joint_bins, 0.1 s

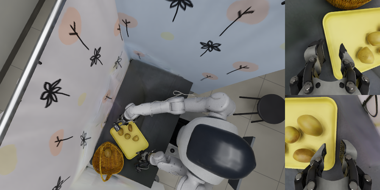R joints -43 -101 59 -48 -78 -28 54, 515 117 56, 25 53 -81, 87 -50 -5, 32. L joints 121 -99 -88 -127 74 39 -34, 282 300 60, 57 32 -76, 70 -66 25, 32. Camera 393 -28 1371, 4 -10 -99, -92 -40 0

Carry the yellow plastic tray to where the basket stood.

130 127 127 137 126 128 120 67 127 127 127 134 125 125 133 68
